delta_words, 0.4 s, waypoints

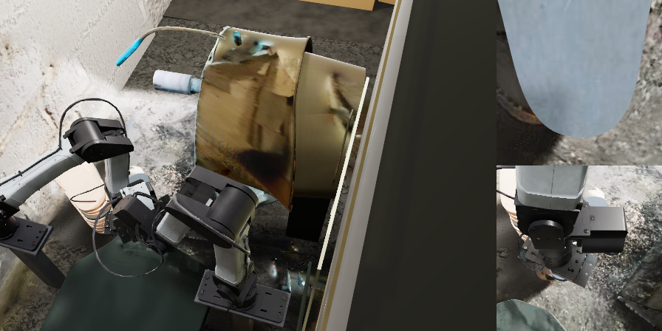R -271 1017 557, -38 65 66, 87 0 50, 98. L -380 1331 660, -6 100 3, 99 6 10, 98. Camera 1410, 0 82 57, 100 0 0

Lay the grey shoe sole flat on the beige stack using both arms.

R right 0 tipaway 0 L right 1 down 45 tipnear 1 ccw 1 tipleft 1
